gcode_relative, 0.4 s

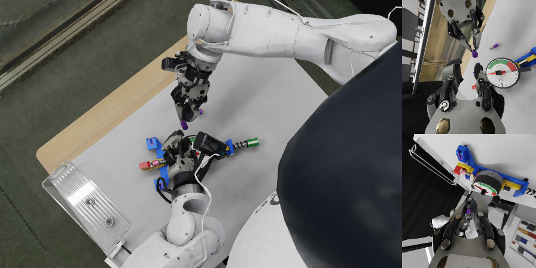R 388 -16 160, -33 68 -66, -52 -71 -47, 9. L 339 30 198, 77 -42 -48, -63 -42 -65, 27. Camera 189 84 1082, 14 -12 -98, -63 -78 0

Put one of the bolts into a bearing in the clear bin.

T1 G91 G1 X6.2 Y9.7 Z3.2 A0.8 B1.0 C-0.9 S0.0
T2 G91 G1 X0.0 Y0.0 Z0.0 A0.0 B0.0 C0.0 S27.6
